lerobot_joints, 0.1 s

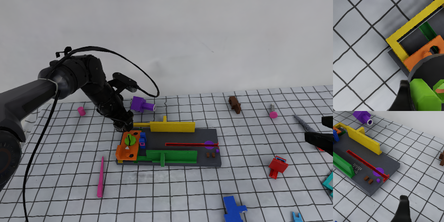R joints -31 62 -38 67 63 -100, 283 -265 237, 69 51 -51, 59 -81 -1, 59. L joints -9 112 -90 -9 59 34, 425 186 116, 17 -16 -97, -67 -75 0, 59. Camera 24 39 577, 69 2 -72, -1 -100 -4
{"right_j1.pos": -31.3, "right_j2.pos": 62.4, "right_j3.pos": -37.5, "right_j4.pos": 67.0, "right_j5.pos": 63.0, "right_j6.pos": -99.5, "right_grip.pos": 59, "left_j1.pos": -9.4, "left_j2.pos": 111.8, "left_j3.pos": -89.8, "left_j4.pos": -8.7, "left_j5.pos": 59.3, "left_j6.pos": 34.4, "left_grip.pos": 58}

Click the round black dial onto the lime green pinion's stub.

{"right_j1.pos": -31.3, "right_j2.pos": 62.4, "right_j3.pos": -37.5, "right_j4.pos": 67.0, "right_j5.pos": 63.0, "right_j6.pos": -99.5, "right_grip.pos": 60, "left_j1.pos": -10.5, "left_j2.pos": 110.4, "left_j3.pos": -86.5, "left_j4.pos": -10.2, "left_j5.pos": 57.8, "left_j6.pos": 38.6, "left_grip.pos": 18}
